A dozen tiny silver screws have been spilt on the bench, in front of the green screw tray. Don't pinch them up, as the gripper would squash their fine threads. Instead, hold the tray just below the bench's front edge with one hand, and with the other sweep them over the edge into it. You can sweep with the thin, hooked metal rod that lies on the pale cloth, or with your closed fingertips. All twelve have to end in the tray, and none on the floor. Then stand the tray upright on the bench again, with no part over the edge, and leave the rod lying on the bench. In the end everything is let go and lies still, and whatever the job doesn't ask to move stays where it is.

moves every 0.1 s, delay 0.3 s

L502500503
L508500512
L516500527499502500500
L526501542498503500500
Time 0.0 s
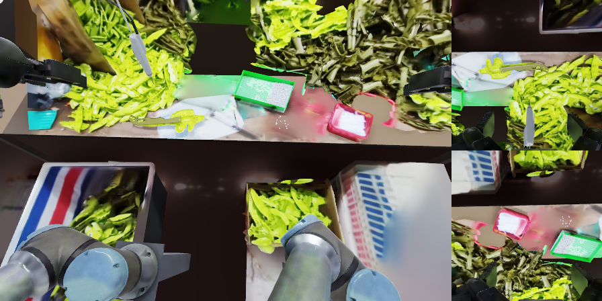C564 R600588321504587550400500509087 L415587332504586550400501507087

L536505555497504500500
L546510565497504500500
L555517574497505501500
L563526580497505501500
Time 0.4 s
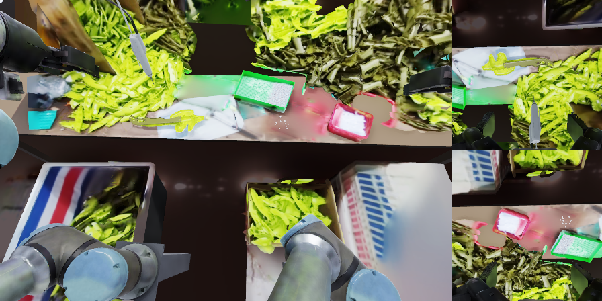C564 R600588321504587550400500509087 L422587342505587549400501509087

L571537583497506501500
L576548584496506500500
L581560582496506501500
L584570577496506501500
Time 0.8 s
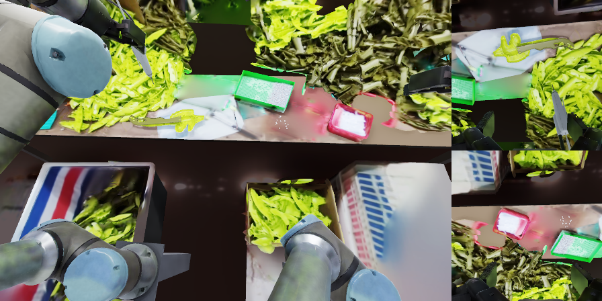C564 R600588321504587550400500509087 L442595368507589545401501515087

L585580569496506501500
L582585561496506501500
L578590551496505501500
L571590542497505501500
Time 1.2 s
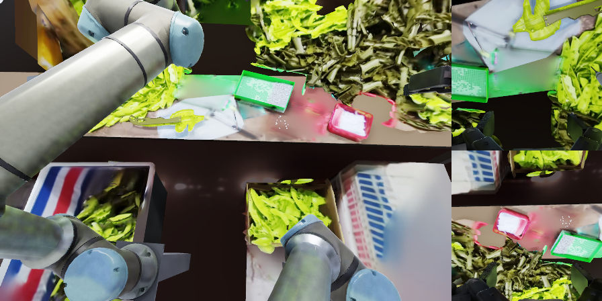C564 R600588321504587550400500509087 L471616397510591540403500522087

L563588532497504501500
L554579524498504501500
L543567516498503501500
L531552510499503501500
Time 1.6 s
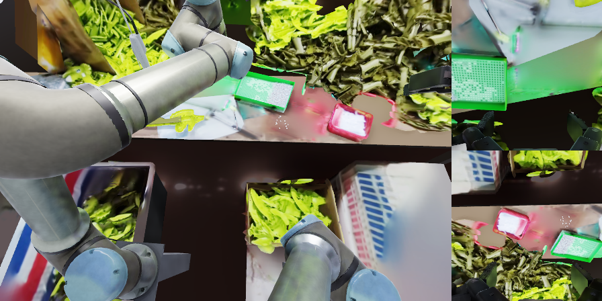C564 R600588321504587550400500509087 L499648415511593535404500529087

L519533506
L509515502
L503503501
hold
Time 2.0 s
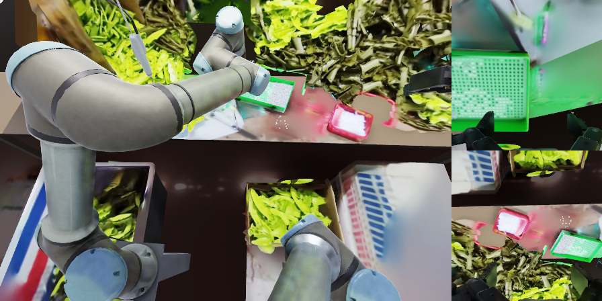C564 R600588321504587550400500509087 L513671420511594533405500532087

hold
hold
L500506501500500500462
L499512502500500500462
L498517503499501500464
